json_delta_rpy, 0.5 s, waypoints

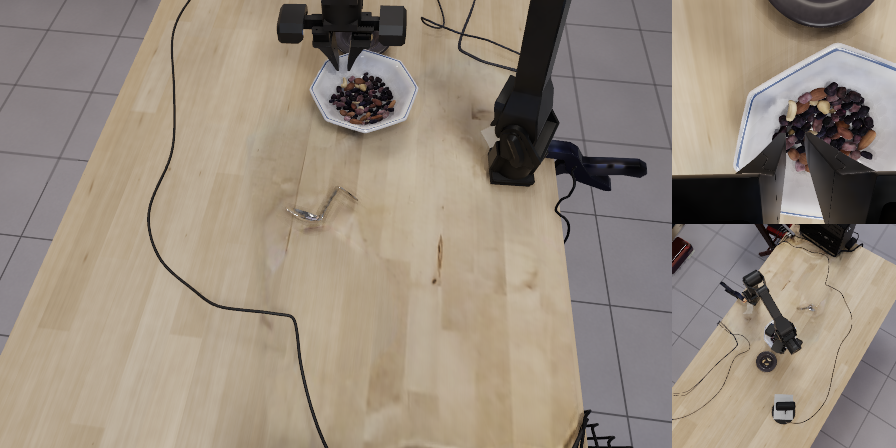R 276 -136 73, -4 3 -100, -100 1 4, 14. Camera 247 418 597, 3 -45 -89, -100 -7 0

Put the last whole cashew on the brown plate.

{"arm": {"position": {"x": -3.5, "y": -0.5, "z": -42.7}, "rotation": {"roll": 0.2, "pitch": 0.0, "yaw": -0.2}, "grip": 0.18}}
